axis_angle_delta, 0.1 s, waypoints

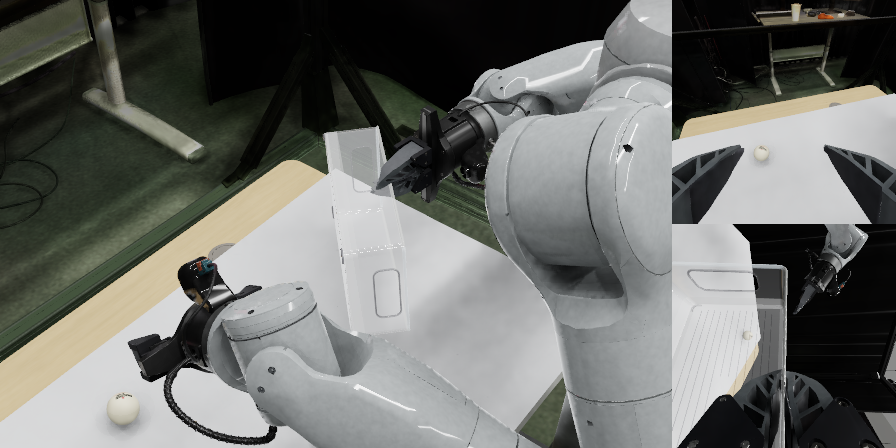R 358 -32 196, 17 98 -6, 5 5 100, 3. L 358 309 214, 78 -21 -59, -26 -96 -1, 79. Camera -180 710 931, 48 -58 -66, -77 -63 0

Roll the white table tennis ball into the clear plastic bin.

right position: 0.1 -0.1 0.0; rotation: 0.77 -0.62 0.15 0.5; gripper: 0.0
